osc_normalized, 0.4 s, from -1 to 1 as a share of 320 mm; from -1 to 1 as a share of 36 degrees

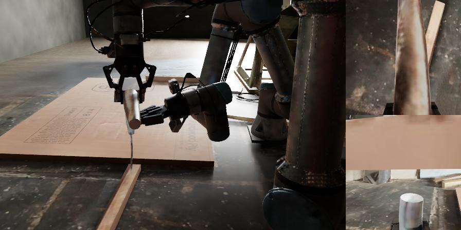R 495 62 204, 91 35 -24, 33 -94 -9, 28. L 475 146 301, -4 17 -99, 97 26 1, 44. Camera 276 890 536, 11 -93 -34, -99 -12 1

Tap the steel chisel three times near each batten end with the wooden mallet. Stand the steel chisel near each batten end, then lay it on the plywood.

[-0.001, 0.000, -0.008, 0.000, 0.000, 0.000, 0.99, 0.000, 0.000, 0.000, 0.000, 0.000, 0.000, 0.92]
